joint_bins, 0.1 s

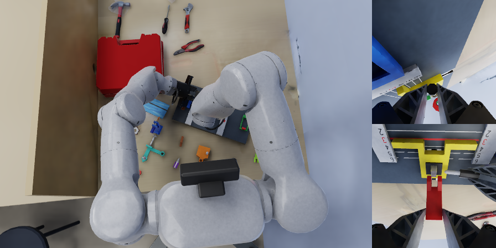R joints 30 -105 -73 -108 35 36 17, 441 -120 107, 58 -27 -77, 41 91 0, 19. L joints 14 -85 57 -38 114 51 34, 458 -68 49, -14 -81 -57, 80 -44 42, 11. Camera 22 50 1057, 30 -3 -95, -10 -99 0

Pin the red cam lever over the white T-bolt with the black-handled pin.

128 129 128 128 127 129 129 0 135 129 114 137 129 128 141 0
